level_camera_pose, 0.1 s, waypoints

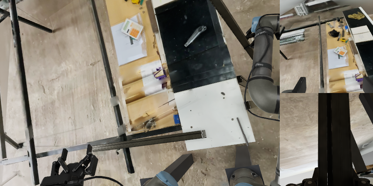R 35 1380 363, -80 47 -36, 27 -26 -93, 47. L -513 615 -135, -28 56 78, 96 22 19, 88. Camera 1269, -41 91 7, 91 41 0
R509845341420547464527474407047 L372654216472556578596522519088

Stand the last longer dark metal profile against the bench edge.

R510874339410537476524496403007 L372654216472556578596523519088
